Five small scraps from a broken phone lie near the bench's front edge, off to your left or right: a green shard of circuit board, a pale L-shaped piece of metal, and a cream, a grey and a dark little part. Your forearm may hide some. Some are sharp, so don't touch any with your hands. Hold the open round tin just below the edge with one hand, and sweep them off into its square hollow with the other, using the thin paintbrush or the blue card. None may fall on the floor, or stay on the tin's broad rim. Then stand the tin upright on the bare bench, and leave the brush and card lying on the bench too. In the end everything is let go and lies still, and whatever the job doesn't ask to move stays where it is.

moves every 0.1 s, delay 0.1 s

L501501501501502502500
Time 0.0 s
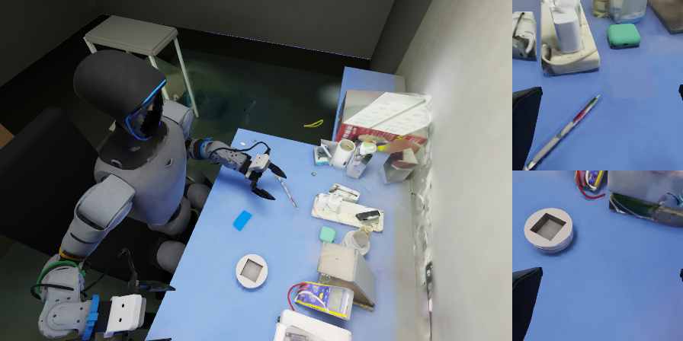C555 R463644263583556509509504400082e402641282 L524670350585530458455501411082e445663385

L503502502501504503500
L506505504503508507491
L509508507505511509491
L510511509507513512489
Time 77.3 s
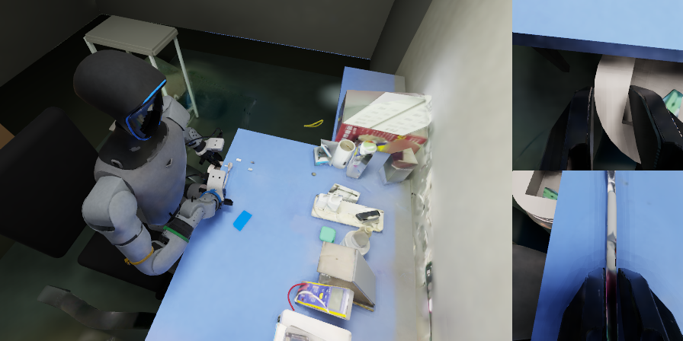C555 R475694363514568572598499481008e445657294 L470705398558581490485499401020e411642385

R498501500
R498501499
R498501499
R498501500
hold
R498501499
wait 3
L501500505
L502500511
L503500515
L504500516
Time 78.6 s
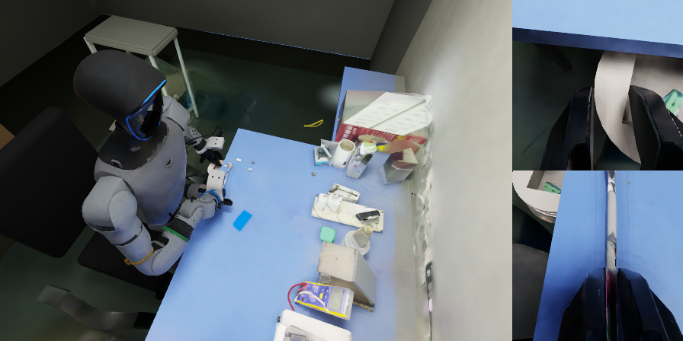C555 R475694363514568572598499482008e445657293 L470705401558581490485499401020e412642386

R496501501499498501493 L503500511
R493501503 L502500505
R491501504499497501493
R490501504499497501493 L502499500
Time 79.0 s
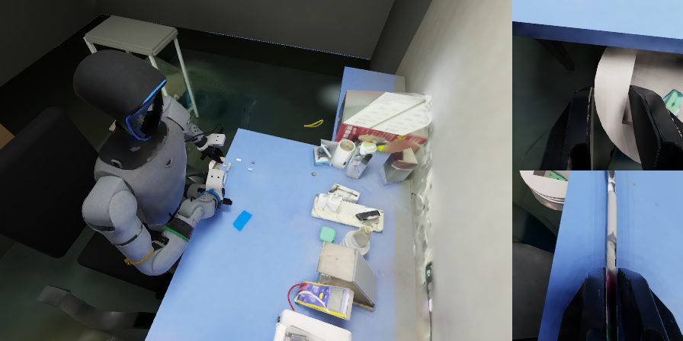C555 R473694364512568572599499484008e445657294 L470706404558581490485499401020e413643388

R490501504500497500493 L502499500
R490501504500497500493 L502499500
R492501503
R494501502
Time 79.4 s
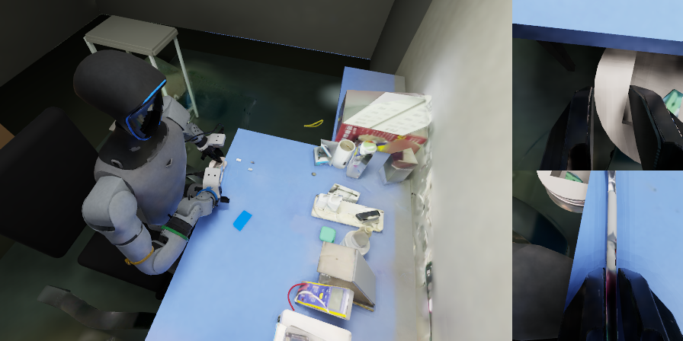C555 R471694365510568572599499487008e445657294 L471705404558581490485499401020e413643388

R496495501501499501493
R497489501503499500493
R499488501504499500493
R506487502505500499493
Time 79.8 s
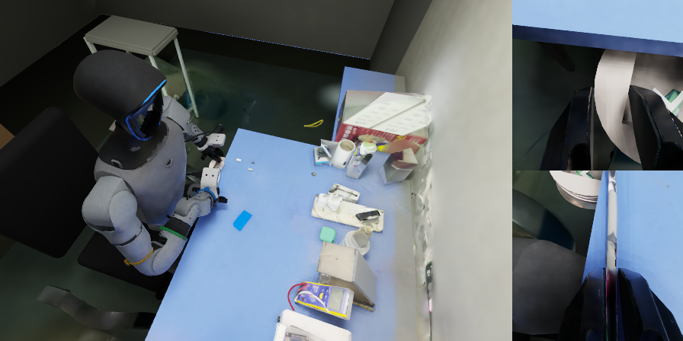C555 R468694363508569572599501488008e445657293 L471705404558581490485499401020e413643388

R513485503506501498493
R518482504506501497493
R520480505507501497493
R518480506507501497493
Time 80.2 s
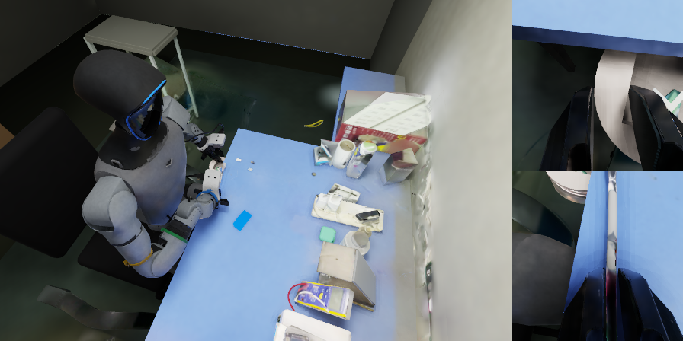C555 R472693362508569572599502487008e446656292 L471705404558581490485499401020e413643388

R519484506507501497493
R521486505506500497493 L500500499
R523487505506500496493
R523487505506501496493 L500500498
